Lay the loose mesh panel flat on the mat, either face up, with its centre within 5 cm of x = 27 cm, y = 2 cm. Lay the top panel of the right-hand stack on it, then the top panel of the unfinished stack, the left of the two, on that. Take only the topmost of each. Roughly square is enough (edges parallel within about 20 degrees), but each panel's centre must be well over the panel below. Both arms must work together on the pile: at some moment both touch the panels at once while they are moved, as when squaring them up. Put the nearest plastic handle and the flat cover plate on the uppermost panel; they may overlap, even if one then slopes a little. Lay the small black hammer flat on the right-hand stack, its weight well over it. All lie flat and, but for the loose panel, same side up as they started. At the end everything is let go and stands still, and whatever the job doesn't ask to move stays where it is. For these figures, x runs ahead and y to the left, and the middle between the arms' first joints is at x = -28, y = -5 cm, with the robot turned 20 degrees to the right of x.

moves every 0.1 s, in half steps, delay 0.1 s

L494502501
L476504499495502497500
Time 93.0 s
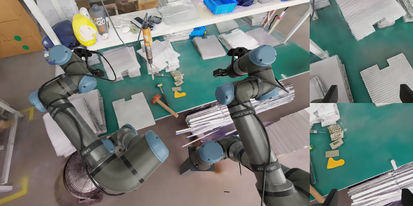C558 R597651397502587550600500497087 L410655402500588547600501499087

L448510495487504491500
L420512492482504486500
L397514485482506480500
L381512475483506474500
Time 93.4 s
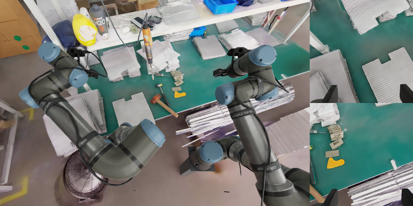C558 R597651397502587550600500497087 L400657400507591540600494497087

L369510463488508469500
L363506451493506466500
L363502441501506464500
L365498431508502463500
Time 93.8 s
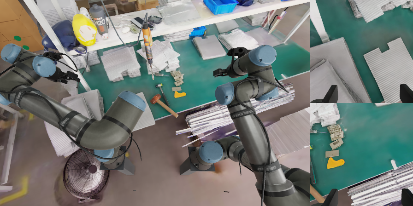C558 R597651397502587550600500497087 L376658393527591533596474493087

L371494424514500462500
L381490422519498467500
L395486423522498472500
L414488431523496478500
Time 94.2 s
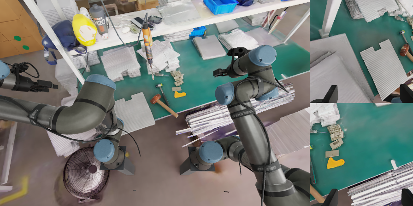C558 R597651397502587550600500497087 L354657379546579540588454490087

L434490445518496483500
L460494465512496490500
L483496484505498497500
L495498497
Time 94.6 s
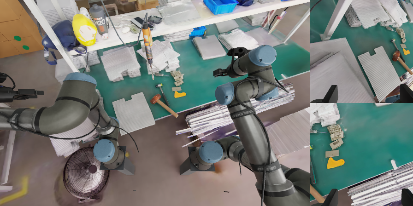C558 R597651397502587550600500497087 L343656370553569549583446487087

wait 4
R495504505
R479514522
R454532546502500502500
R425550568
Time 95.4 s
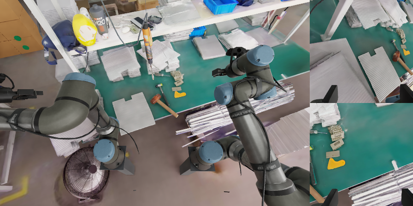C558 R594652400502586550600500497087 L342656370552569549583447487087

R396568581503500505500
R366584585503500507500
R338602581502500509500
R313616568504498509500
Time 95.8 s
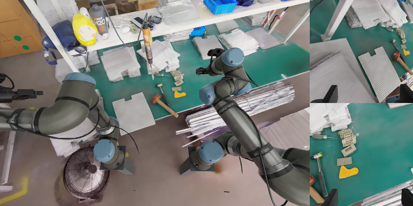C558 R574665414499586552600503497087 L342656370552569549583447487087

R292628547504498511500
R278638518505498513500
R270644487505498515500
R273648453507498516500
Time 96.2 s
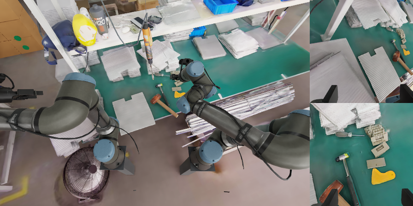C558 R530692421490583555599512499087 L342656370552569549583447487087

R285646423507498518500
R303644394506496520500
R326634372504494521500
R352624357503494523500
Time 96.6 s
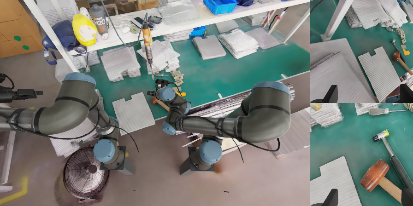C558 R497715407481580557597523501087 L342656370552569549583447487087

R381610353501496523500
R408598352501496525500
R431582359499494522500
R451568369498494522500
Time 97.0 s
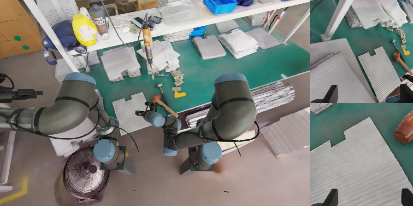C558 R474737376465574557592539505087 L342656370552569549583447487087

R467552385496494520500
R479540404496494518500
R487528424497494514500
R493520445498496510500
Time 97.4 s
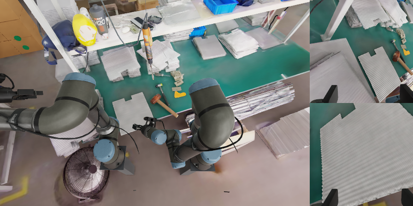C558 R469744359456571554587549507087 L342656370552569549583447487087

R497512467498498508500
R499506485
hold
hold
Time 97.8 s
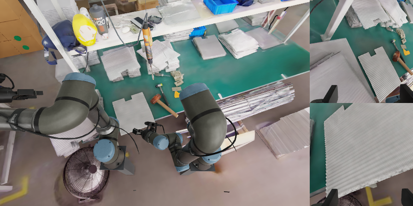C558 R469746354452570553585553508087 L342656370552569549583447487087

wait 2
R496500499500502502500
R484498499498506508500
R466498497496510518500
R448498493492516527500
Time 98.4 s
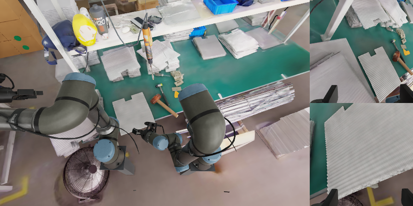C558 R467746353451569554583555506087 L342656370552569549583447487087

R440500492490520537500
R437502491487522542500
R438508491486524546500
R442512492484524550500
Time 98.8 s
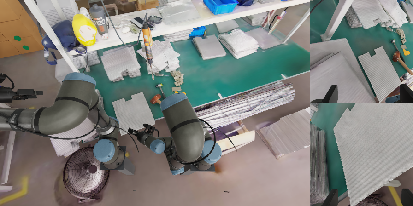C558 R457746352443560556568573492087 L342656370552569549583447487087

R452516494484526550500
R464520497482524549500
R476522497481522545500
R486524499481518543500
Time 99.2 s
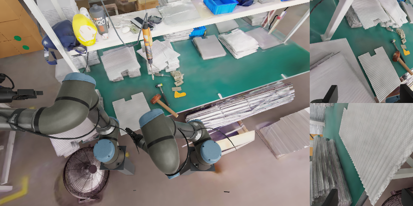C558 R448749351435547560539588474087 L342656370552569549583447487087

R494522501484516536500
R500520502488512528500
R502512502492508517500
R500506500496502507500
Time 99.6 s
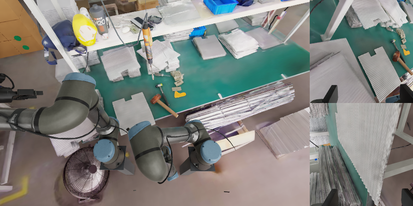C558 R447753351432538562517591463087 L342656370552569549583447487087

hold
hold
hold
hold
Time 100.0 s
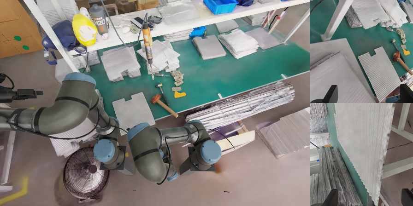C558 R447753351431537562515591462087 L342656370552569549583447487087

R483506515
R452516543
R441516557
R461510539
R489504512
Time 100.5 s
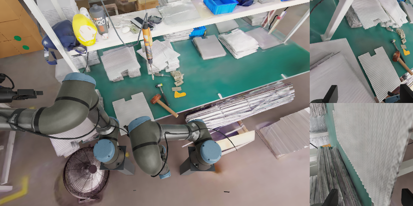C558 R440755358431537562515591462087 L342656370552569549583447487087

hold
hold
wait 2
R502482498507500504500
R505464495515500505500
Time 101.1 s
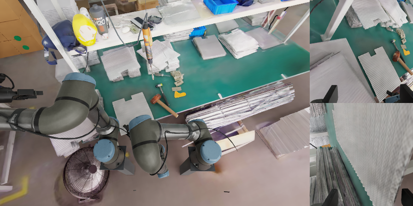C558 R439755359431537563515592463087 L342656370552569549583447487087

R503462495517500506460
R503474496513500505460
R502482498509500504460
R502482498509500504460
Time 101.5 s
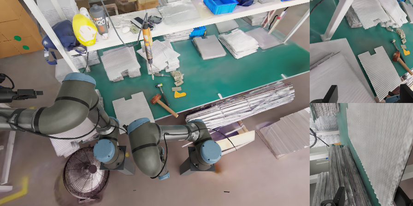C558 R440750358430528565512595471063 L342656370552569549583447487087

R502480498509500504460
R502482498511500504460
R503482496511500504469
R503482496509500504485
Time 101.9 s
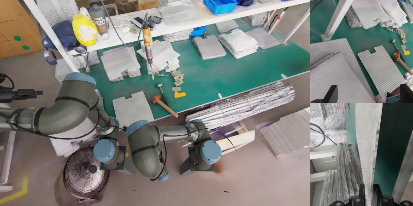C558 R440746358429522567509597477012 L342656370552569549583447487087

R493474505506498501492
R485468513504494501492
R479462520504492501492
R480464518504492503492
